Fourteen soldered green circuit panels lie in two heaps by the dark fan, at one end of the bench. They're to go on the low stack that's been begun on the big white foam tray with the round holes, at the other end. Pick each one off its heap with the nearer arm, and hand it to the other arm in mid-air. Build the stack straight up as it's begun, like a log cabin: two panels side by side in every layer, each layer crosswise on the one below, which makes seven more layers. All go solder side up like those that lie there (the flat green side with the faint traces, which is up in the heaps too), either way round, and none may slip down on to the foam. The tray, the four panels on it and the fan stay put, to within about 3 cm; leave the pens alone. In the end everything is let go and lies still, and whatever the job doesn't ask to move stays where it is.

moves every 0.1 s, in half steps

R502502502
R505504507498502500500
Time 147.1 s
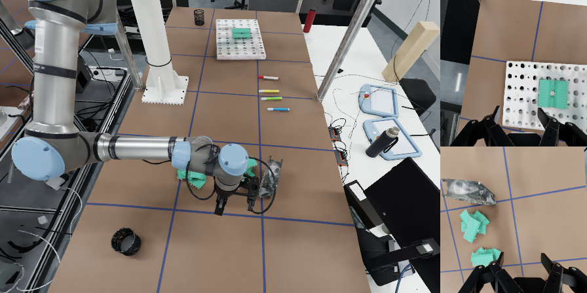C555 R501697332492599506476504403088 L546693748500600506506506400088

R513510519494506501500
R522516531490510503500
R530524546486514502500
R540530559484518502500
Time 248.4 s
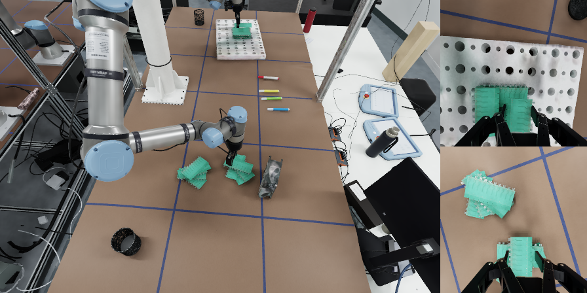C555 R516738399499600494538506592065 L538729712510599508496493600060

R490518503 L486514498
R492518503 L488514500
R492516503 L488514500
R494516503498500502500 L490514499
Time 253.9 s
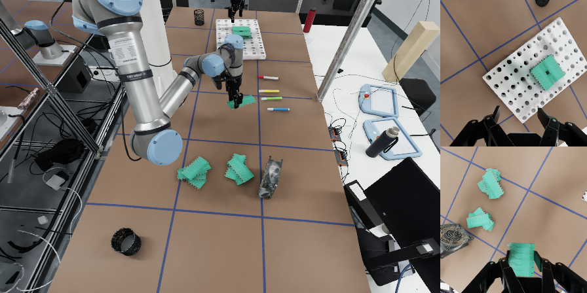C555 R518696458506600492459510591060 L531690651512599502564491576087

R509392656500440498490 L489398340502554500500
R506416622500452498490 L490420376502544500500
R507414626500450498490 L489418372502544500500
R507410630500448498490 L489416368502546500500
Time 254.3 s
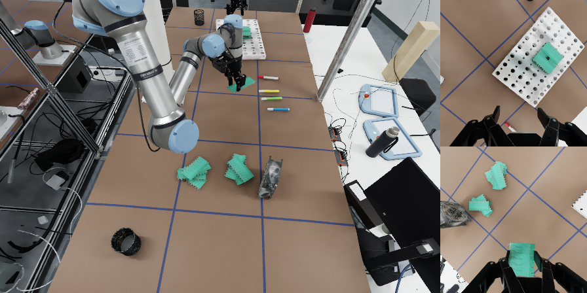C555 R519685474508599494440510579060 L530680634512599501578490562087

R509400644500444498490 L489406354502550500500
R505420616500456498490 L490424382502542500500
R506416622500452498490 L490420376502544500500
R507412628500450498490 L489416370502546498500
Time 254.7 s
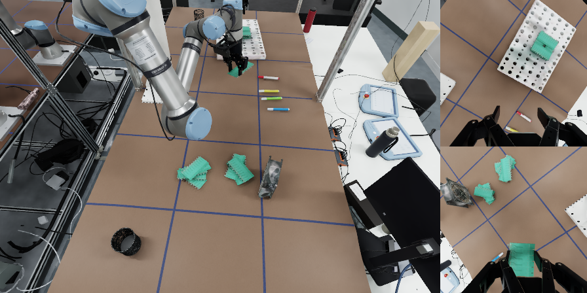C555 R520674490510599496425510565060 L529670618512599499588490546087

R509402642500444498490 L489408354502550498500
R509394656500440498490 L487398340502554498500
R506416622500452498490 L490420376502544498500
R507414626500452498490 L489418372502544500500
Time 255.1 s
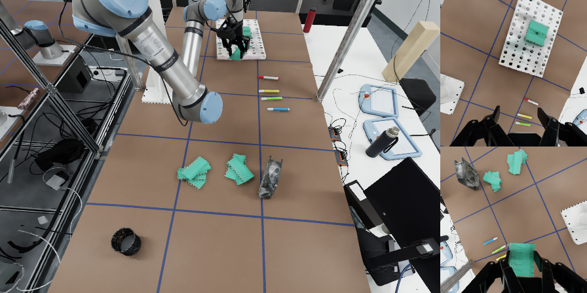C555 R521663506512599499412511546060 L527659601513599497596488527087

R507410630500450498490 L489416368502546500500
R509402644500444498490 L489408354502550500500
R507420616500454498490 L490426382502540500500
R506416624500454498490 L489420374502540498500
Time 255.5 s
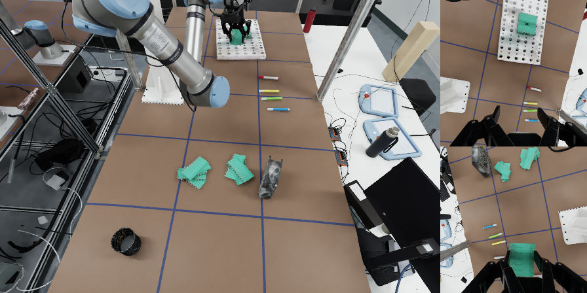C555 R522652521513599501404512527060 L526649585513599495599488509087

R507410630500456498490 L489416368502540498500
R506414624500464498490 L489420374502534498500
R506418618502472500490 L490424380502526500500
R503442586500482500490 L493444414502518500500
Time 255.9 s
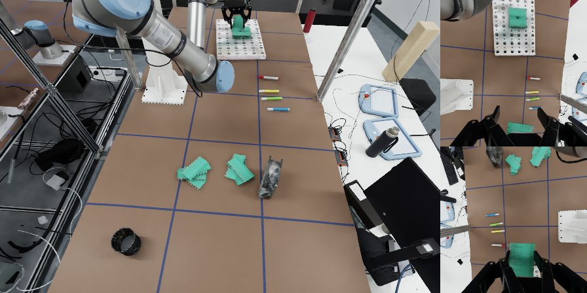C555 R523642536513599503402513512060 L525640570513599494599487495087

R501462556500490500490 L495464444500510500500
R500480532 L496480468
R500490518 L498490484
R499496510 L499496492
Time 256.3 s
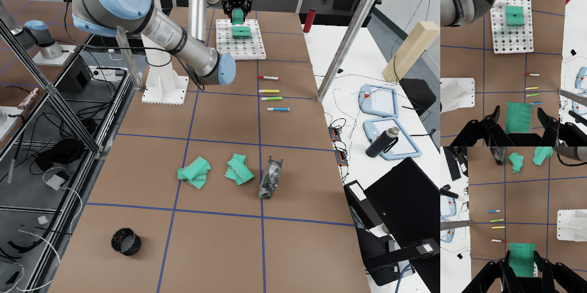C555 R523639541513599504401512509060 L525636565512599494599487492087

R501498506
hold
hold
hold
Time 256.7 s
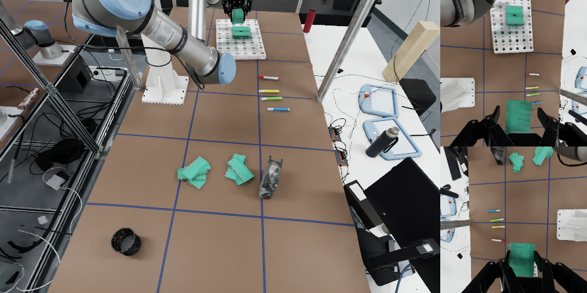C555 R523638541513599504401512509060 L525636565512599494599487492087

hold
hold
L500502500500500500485
L502504498500500500485
L502504498500500500485
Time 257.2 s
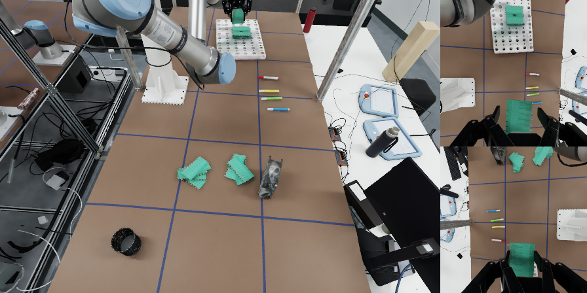C555 R523638542513599504401512509060 L525636565512599494599487491081

L501506496
L503506496
L503506496500500502500
L503506496
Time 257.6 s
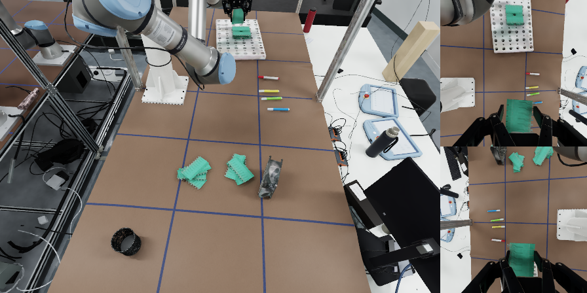C555 R523638542513599504401513509060 L525637564512599494599487491072

L503506496
L501506494
L503506494500502502500
L501506494
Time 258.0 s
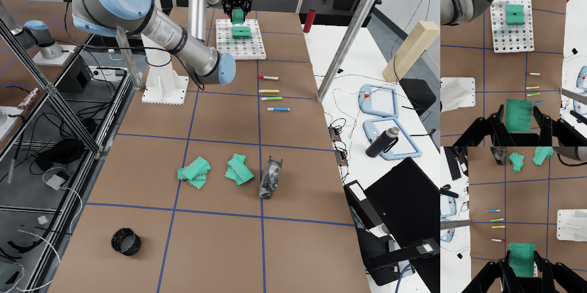C555 R523638541513599504401512509060 L525638563511599494599488491072

L501506494
L501504494
L501502496
hold
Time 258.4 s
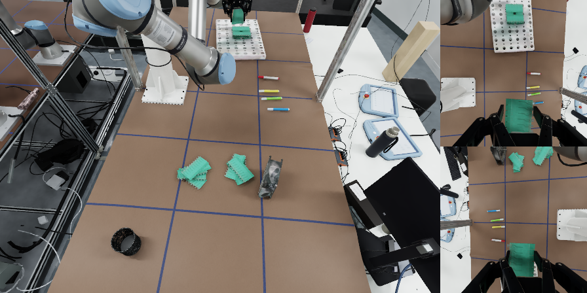C555 R523638541513599504401512509060 L525638563511599494599489491072

L502500498500502500460
L502500498500502500460
L500500498500500500460
hold
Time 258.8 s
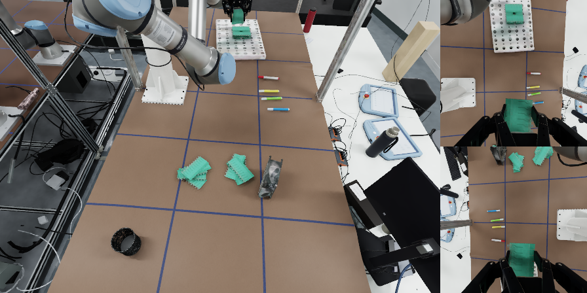C555 R523638541513599504401512509060 L525638563511599494599489490060

R500500500500500500527 L500500498500500500466
R500500500500500500527 L500500498500500500466
R500500500500500500528 L500500498500500500466
R500500500500500500528
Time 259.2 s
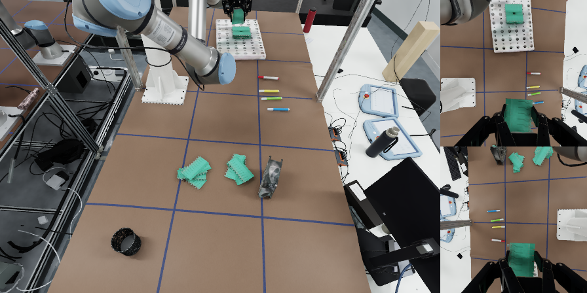C555 R523638541513599504401512509071 L525638563511599494599489490060

R500500500500500500525
R500500500500500500508
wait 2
L504504503
L519518510
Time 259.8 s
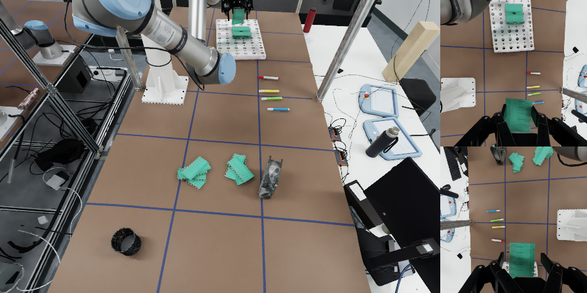C555 R523638541513599504401512509087 L525638562511599494599489490060

L541540521
L570568539500498500490
L599594562500496500490
L623622589500494502490
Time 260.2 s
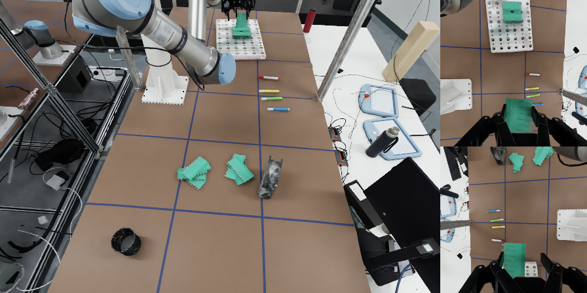C555 R523638541513599504401512509087 L532645566510599494599489490060

L643648620500494502490
L656670657501492504490
L624636633500494502490
L625648665500494502490
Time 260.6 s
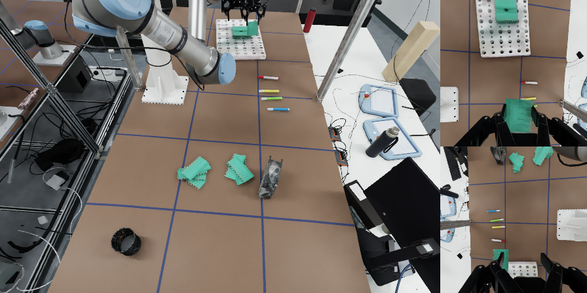C555 R523638541513599504401512509087 L549663580509599494599490493060

L623660700500494502490
L597628669
L597644711500494502490
L566606663
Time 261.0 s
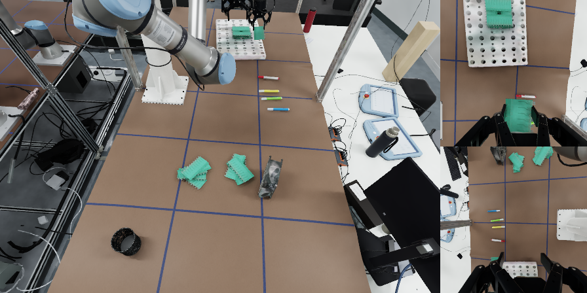C555 R523638541513599504401512509087 L562680601509599494599491495060

L564624709498494502490
L556640755498494502490
L541614717498494502490
L528624759498494502490
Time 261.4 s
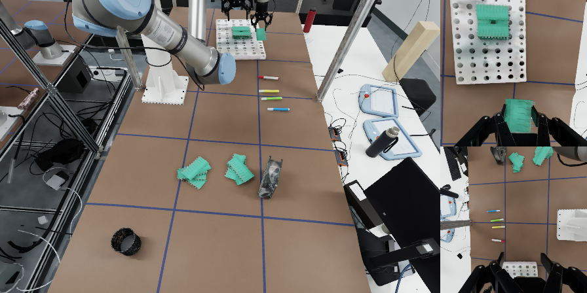C555 R523638541513599504401512509087 L569695626508599494600492497060

L514590694
L500600732496494501490
L480606763496494501490
L478584717496494501490
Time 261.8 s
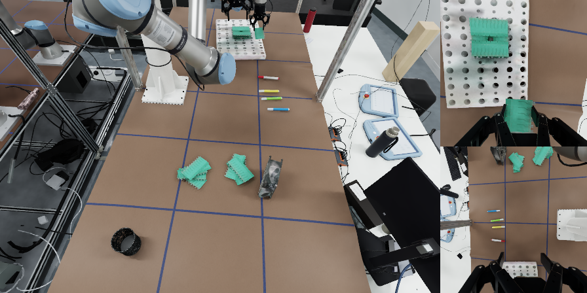C555 R523638541513599504401512509087 L569708653508599493600492500060

L461586739496494501490
L443582744496494501490
L451562692
L439560694
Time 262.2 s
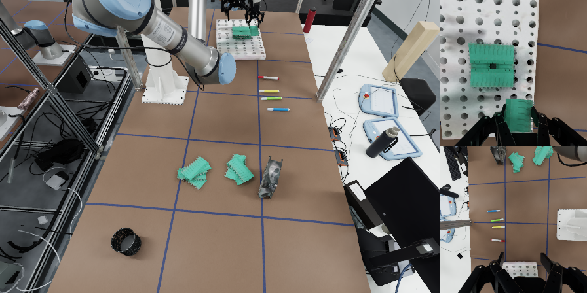C555 R523638541513599504401512509087 L564717680508599491600493502060

L435552678498496500490
L435546662
L445536630
L459524588
